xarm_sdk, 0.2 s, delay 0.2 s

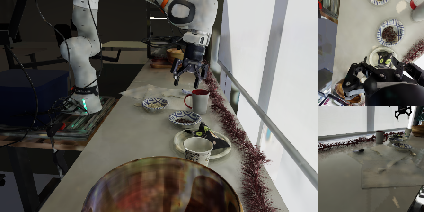R 523 -252 207, -20 -15 -97, 86 44 -25, 88. Camera 509 -1140 477, -10 92 -37, 99 10 0
arm.set_servo_cartesian([522.7, -251.7, 206.6, -165.6, 2.5, 117.5])
arm.set_gripper_position(846)

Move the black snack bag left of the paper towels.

arm.set_servo_cartesian([610.8, -274.2, 132.0, -164.4, 10.3, 100.0])
